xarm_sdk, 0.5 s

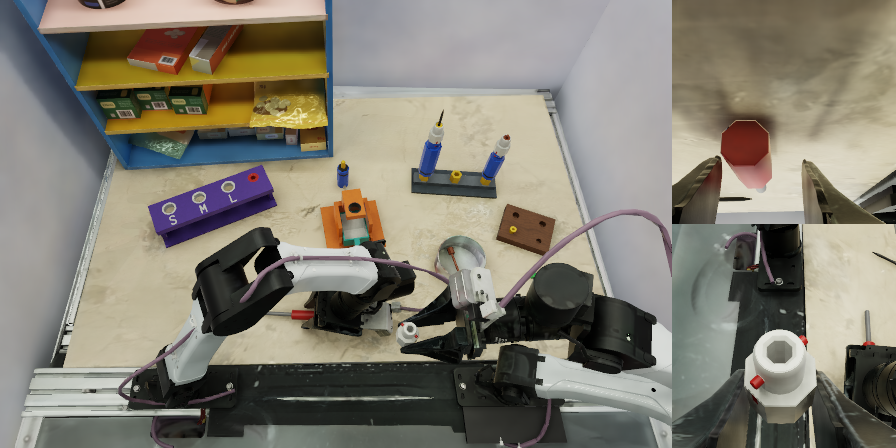R 17 -79 303, -3 99 -16, 100 3 0, 28. L 138 68 21, 1 34 -94, -100 6 1, 37. Camera -165 22 949, 49 0 -87, -1 -100 0
right.set_servo_cartesian([17.0, -79.5, 303.5, 179.1, -80.7, 92.6])
right.set_gripper_position(277)
left.set_servo_cartesian([137.7, 67.9, 20.7, 179.6, 20.1, -93.4])
left.set_gripper_position(368)

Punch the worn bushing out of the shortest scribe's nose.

right.set_servo_cartesian([17.0, -79.5, 303.3, 179.4, -80.6, 92.3])
right.set_gripper_position(2)
left.set_servo_cartesian([141.9, 70.2, 12.8, 179.5, 19.8, -93.5])
left.set_gripper_position(374)
